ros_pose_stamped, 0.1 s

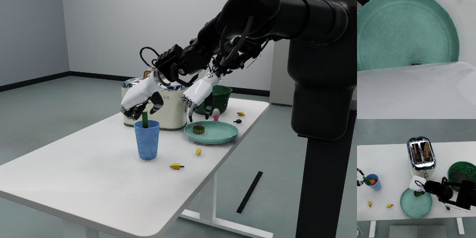R 406 13 16, -22 14 -97, 56 83 -1, 59, tips -45 112 187, -43 187 202, -49 123 148, -68 130 137, -88 137 128. L 447 308 115, 25 -66 -71, 93 36 -2, 31, tips 36 109 189, 39 177 200, 43 125 148, 65 130 141, 85 134 133. Camera -102 1095 403, 46 -83 -31, -88 -48 0
right_pose: {position: {x: 0.4058, y: 0.0126, z: 0.0155}, orientation: {x: -0.294, y: -0.947, z: -0.035, w: 0.126}}
right_gripper: {position: 0.0586}
right_thumb: {thumb_x: -0.0447, thumb_y: 0.1122, thumb_z: 0.1874}
right_index: {index_x: -0.0431, index_y: 0.1868, index_z: 0.2019}
right_middle: {middle_x: -0.0491, middle_y: 0.1232, middle_z: 0.1482}
right_ring: {ring_x: -0.0682, ring_y: 0.1297, ring_z: 0.1375}
right_little: {little_x: -0.0875, little_y: 0.1367, little_z: 0.1279}
left_pose: {position: {x: 0.4472, y: 0.3077, z: 0.1149}, orientation: {x: 0.519, y: 0.764, z: -0.222, w: 0.312}}
left_gripper: {position: 0.0313}
left_thumb: {thumb_x: 0.0360, thumb_y: 0.1090, thumb_z: 0.1893}
left_index: {index_x: 0.0389, index_y: 0.1772, index_z: 0.2004}
left_middle: {middle_x: 0.0434, middle_y: 0.1252, middle_z: 0.1479}
left_ring: {ring_x: 0.0647, ring_y: 0.1303, ring_z: 0.1407}
left_little: {little_x: 0.0855, little_y: 0.1343, little_z: 0.1331}

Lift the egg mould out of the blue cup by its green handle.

right_pose: {position: {x: 0.4058, y: 0.0127, z: 0.0155}, orientation: {x: -0.293, y: -0.947, z: -0.034, w: 0.127}}
right_gripper: {position: 0.0648}
right_thumb: {thumb_x: -0.0447, thumb_y: 0.1129, thumb_z: 0.1872}
right_index: {index_x: -0.0432, index_y: 0.1864, index_z: 0.2020}
left_pose: {position: {x: 0.4473, y: 0.3042, z: 0.1038}, orientation: {x: 0.514, y: 0.768, z: -0.222, w: 0.310}}
left_gripper: {position: 0.0292}
